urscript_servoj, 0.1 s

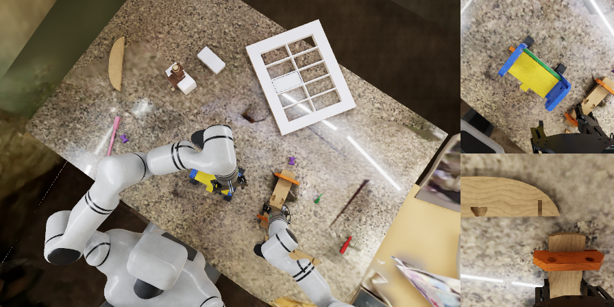R joints 45 58 -133 -119 -112 -72 66, 317 -228 23, 26 3 -97, -9 100 0, 50. L joints -118 -88 128 30 67 107 82, 298 -59 231, -18 -18 -97, 68 -73 1, 61. Camera 292 -54 1163, 10 5 -99, 48 -88 1
servoj([0.7837, 1.0207, -2.3258, -2.0689, -1.9526, -1.2642, 1.1523]) # right
rq_move(50) # right
servoj([-2.0592, -1.5315, 2.2394, 0.5233, 1.1691, 1.8740, 1.4364]) # left
rq_move(3) # left

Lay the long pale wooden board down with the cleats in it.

servoj([0.7764, 1.0311, -2.3340, -2.0656, -1.9674, -1.2588, 1.1543]) # right
rq_move(220) # right
rq_move(0) # left
